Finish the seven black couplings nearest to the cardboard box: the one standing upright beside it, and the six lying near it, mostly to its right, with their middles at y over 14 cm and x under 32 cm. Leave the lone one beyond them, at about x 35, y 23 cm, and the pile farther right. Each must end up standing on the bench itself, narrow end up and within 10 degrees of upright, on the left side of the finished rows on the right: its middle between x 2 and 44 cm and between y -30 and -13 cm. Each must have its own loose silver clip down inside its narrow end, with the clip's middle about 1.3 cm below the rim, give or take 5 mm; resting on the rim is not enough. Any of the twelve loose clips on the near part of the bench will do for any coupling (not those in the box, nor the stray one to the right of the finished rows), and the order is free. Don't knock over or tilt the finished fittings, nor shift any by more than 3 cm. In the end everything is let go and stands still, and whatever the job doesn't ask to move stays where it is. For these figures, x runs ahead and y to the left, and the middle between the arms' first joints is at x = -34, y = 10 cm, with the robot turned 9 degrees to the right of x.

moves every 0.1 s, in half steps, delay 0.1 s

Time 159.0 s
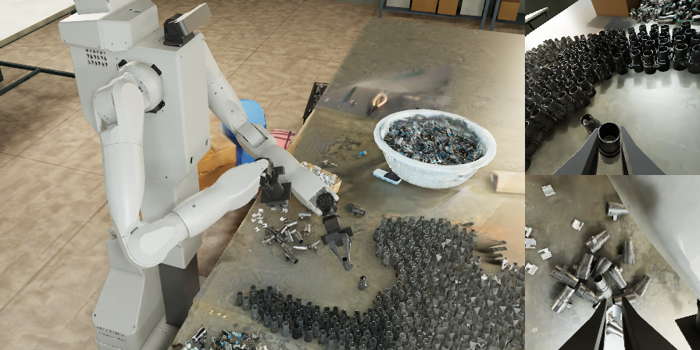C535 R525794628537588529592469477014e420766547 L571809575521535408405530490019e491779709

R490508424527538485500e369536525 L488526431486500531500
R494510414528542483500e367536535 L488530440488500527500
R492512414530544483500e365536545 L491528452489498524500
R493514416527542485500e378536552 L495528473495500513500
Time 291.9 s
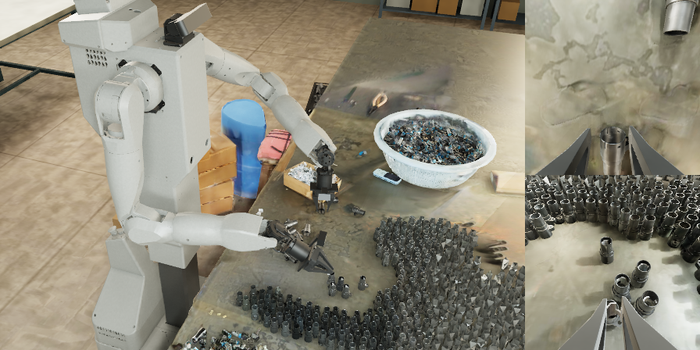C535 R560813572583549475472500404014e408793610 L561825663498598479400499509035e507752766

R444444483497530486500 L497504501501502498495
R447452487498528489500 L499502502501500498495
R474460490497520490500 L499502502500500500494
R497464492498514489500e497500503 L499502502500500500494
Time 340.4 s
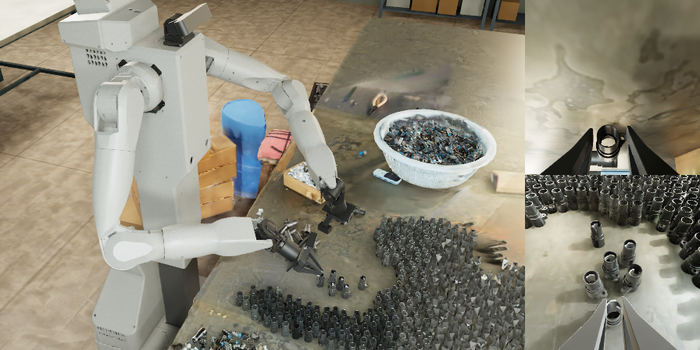C535 R552814571581552474470500405014e402779562 L579826650527591532423500564030e529742728

R510502502 L499500497500500500494
R510502502 L498500499500500500494
R509504504 L498500499500500500494
R507506505 L500500500500500500494
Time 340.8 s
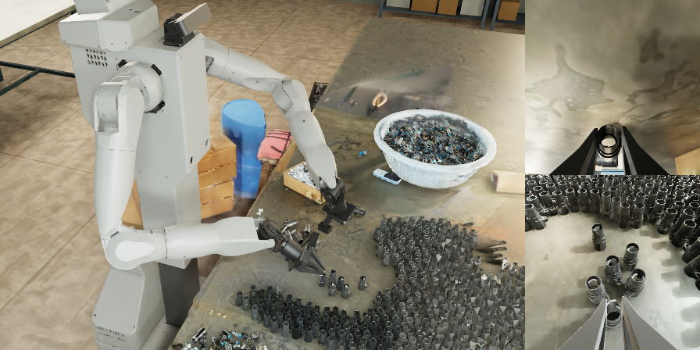C535 R554814572582552474470500405014e404779563 L579826650527591532423500564021e529742728

R505510504 L500500500500500500494
R503510503 L500488500500500500495
R499510502 L500480500500500500495
R499510502 L500474500500500500507
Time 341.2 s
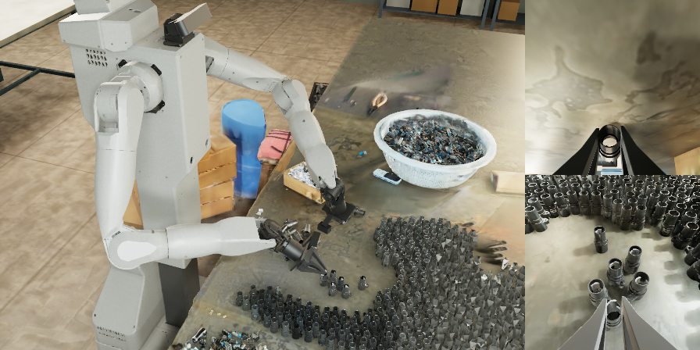C535 R555814572582551474470500405014e405779563 L578826649527591532424500565019e529741728

R500508500 L506480502
R500506500 L509484505
R500508500 L504486506
R498508499 L502484505
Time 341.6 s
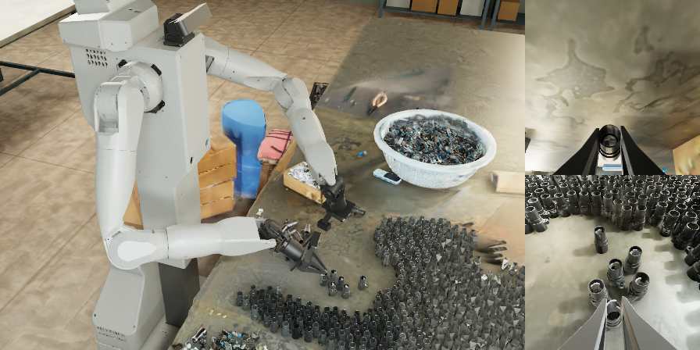C535 R555814572582551474470500405014e405779563 L578822649527591532424500565019e530740728

R498504499 L503482503
R497504501 L505482504
R497504501 L505488504
L505494504
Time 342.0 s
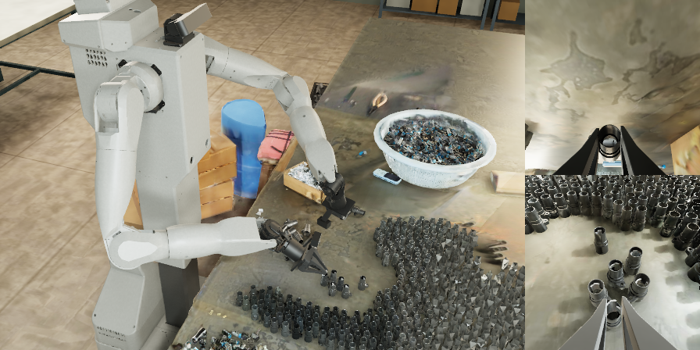C535 R556814572582551474470500405014e405779563 L578820648527591532424499565019e530739729

L505498504
L503498503
L503498503
hold
hold
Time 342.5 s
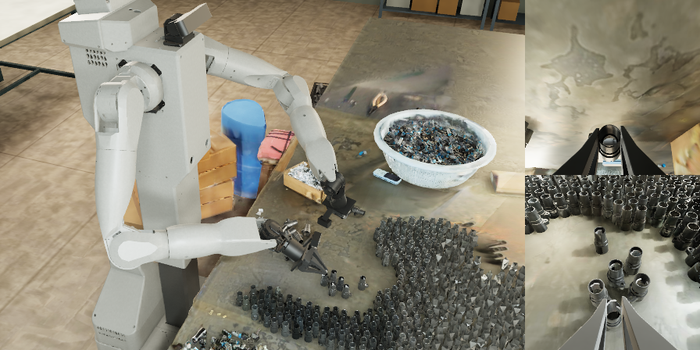C535 R556814572582551474470500405014e405779563 L579819649527591532424500565019e530738729

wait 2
R500494500
R503484499
R504476500
R508470497
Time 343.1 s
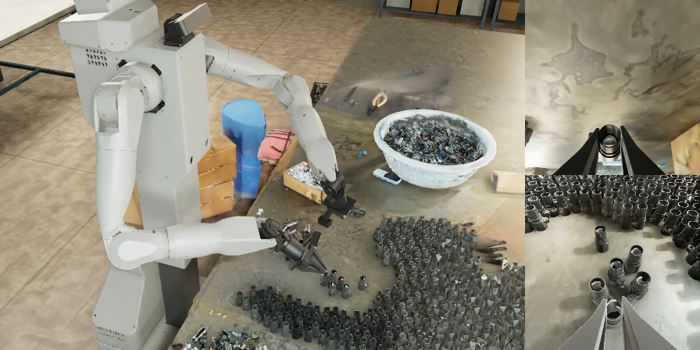C535 R555814573581552474470500405014e405779563 L579819649527591532424500565019e530738729

R504456491500490496500
R497446486498480493500
R485446471497472490500
R477456459499468491500
